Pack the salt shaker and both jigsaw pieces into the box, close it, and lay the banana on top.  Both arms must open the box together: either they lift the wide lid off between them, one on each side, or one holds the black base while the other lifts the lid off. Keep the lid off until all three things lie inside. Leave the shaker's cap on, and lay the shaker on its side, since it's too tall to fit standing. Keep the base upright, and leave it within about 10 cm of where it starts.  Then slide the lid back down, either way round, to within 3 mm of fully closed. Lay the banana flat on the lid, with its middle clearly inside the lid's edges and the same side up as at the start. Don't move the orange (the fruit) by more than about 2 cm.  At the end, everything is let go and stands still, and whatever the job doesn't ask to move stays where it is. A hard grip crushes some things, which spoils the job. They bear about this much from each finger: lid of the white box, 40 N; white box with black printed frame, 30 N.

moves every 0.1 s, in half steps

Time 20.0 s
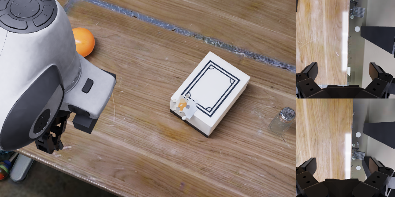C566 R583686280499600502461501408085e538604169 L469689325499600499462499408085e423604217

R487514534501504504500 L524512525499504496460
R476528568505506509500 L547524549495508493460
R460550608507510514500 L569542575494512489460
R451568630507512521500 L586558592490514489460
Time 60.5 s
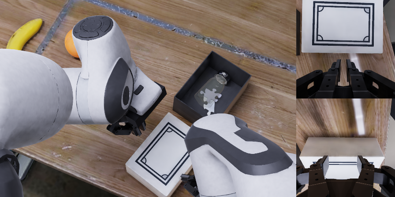C566 R527743321458586530439499421047e552602235 L498741343520597484439500421010e450600276

R515512482
R515510482
R513510483
R513510483
R513510483
R513510483
R513510483
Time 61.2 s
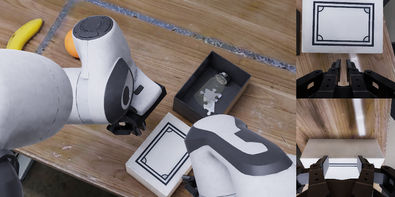C566 R528744320459586530439499421047e552602235 L498741343520597484439500421010e450600276

R510508486
R507504491
R505500496
R504498501
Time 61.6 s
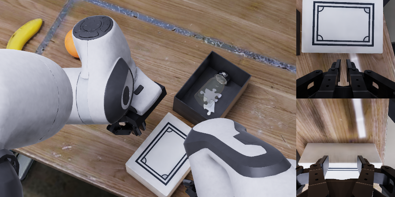C566 R529745319460587530439499421047e552602235 L498741343520597484439500421010e450600276

R504498501
R504498501
R510524503502500499538 L503526503
R512548504503500501538 L508552506
R507568508502500499534 L515572505
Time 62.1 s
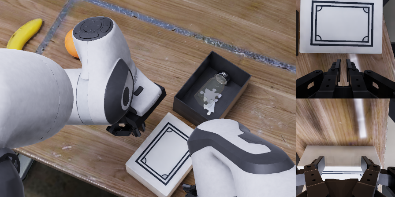C566 R529748318461587531438500421064e552603237 L498743343520596483439499421010e450601277

R502578516500500500525 L523586511
R490560527500502500516 L529572504
R480538535498502501507 L536552500504500501500
R472514542501502502500 L541532496504500499500
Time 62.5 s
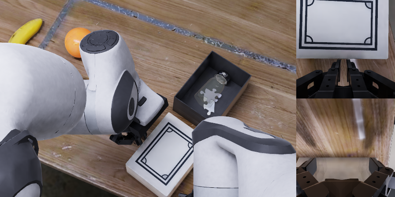C566 R528756318461587530438499421084e554607245 L499751340519596482439497421010e453603282

R469498543504500505500 L545518495501500497500
R469488543505500507500 L544514493
R460484544506500511500 L547514488499500496500
R460484544505500509500 L546514486
R460484544505500509500 L546514486
R460484544505500509500 L546514486
R460484542506500511500 L546514486
R460484542506500511500 L546514486
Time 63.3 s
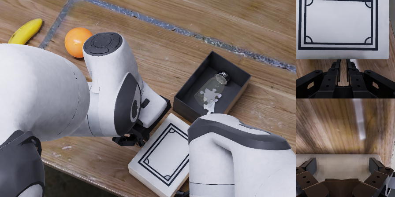C566 R527756319461587530438500421084e554608247 L500751340519597482438498421010e453603282

R460484542506500511500 L546514486
R460484544506500511500 L546514486
R460484544505498509500 L546514486
R468450530506498511500 L534480483497500499500
R475418520506498511500 L525444480500500500500
R478386521506498511500 L529412487
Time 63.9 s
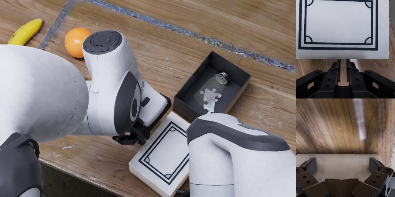C566 R528754320462587530438500421084e553607244 L500748341520597483439498421010e452602280

R480362520506498511500 L531388491
R489354527506498511500 L540380500501500502500
R499356532506498511500 L548382510
R514374557507498513500 L568406529501500504500
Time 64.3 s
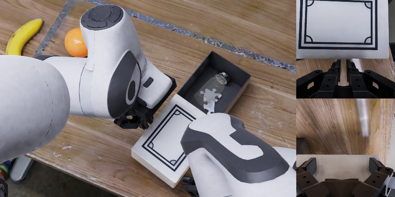C566 R530738324462586533439503421084e551600232 L503731345520597486439501421010e448598271

R524392579507500514500 L584430544501500504500
R539428597507498514500 L601460562504502505500
R547458613509494514500 L612482575504502505500
R551478620509494514500 L616502582504500505500
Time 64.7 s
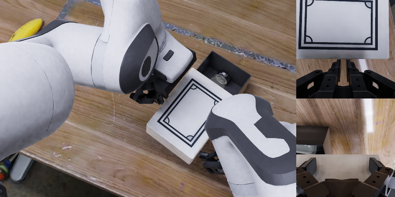C566 R537728333460584537439506421084e552599228 L510720353519598491439504421010e448598270

R551494624509494514500 L616518586502500506500
R546502622509494514500 L610528582502500506500
R542504617508494512500 L607532579
R532508607508492512500 L597538569501498504500
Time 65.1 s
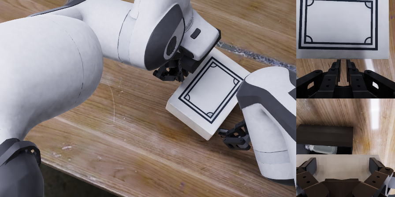C566 R549729348459581541439509422084e559603238 L522720367517598496439507421010e454603281

R524510598508492512500 L591542563503498503500
R507504574506492511500 L572538540
R492496556503494509500 L559534522
R483486540501494510500 L547526507
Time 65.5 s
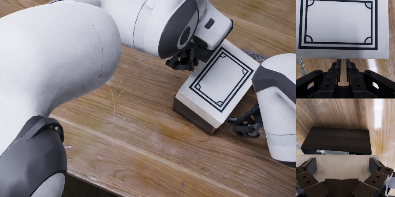C566 R554733355458580543439509422084e562607245 L527722374516599497440508421010e458607287

R477480531503494509500 L542522500
R476476528503494509500 L541518496
R476476528503494508500 L540518494
R475476526503494508500 L540518494
R475476526503494508500 L540518494
R475490526499496504500 L539534490494502496500
R473504525496498501500 L536550487493504492500
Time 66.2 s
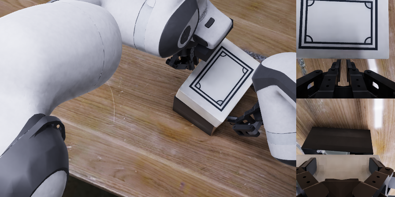C566 R554733355458580542439509421084e563608246 L527723375516599497440507421010e458608288

R471510527 L536556494492504490500
R472514534494500502500 L539558501492504490500
R472504542 L538546510493504492500
R476494551 L540534516495504493500
